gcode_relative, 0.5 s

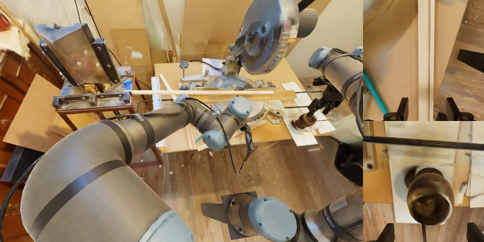R 382 -772 127, -31 -1 -95, 6 -100 -1, 87. L 332 -248 50, 1 0 -100, -96 -27 0, 49. Camera 78 -1 775, 46 -11 -88, -13 -99 5

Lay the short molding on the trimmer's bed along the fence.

T1 G91 G1 X-0.7 Y-1.6 Z-53.5 A0.0 B-0.1 C0.7 S86.5
T2 G91 G1 X0.8 Y-0.1 Z-22.6 A0.0 B0.3 C0.4 S49.0
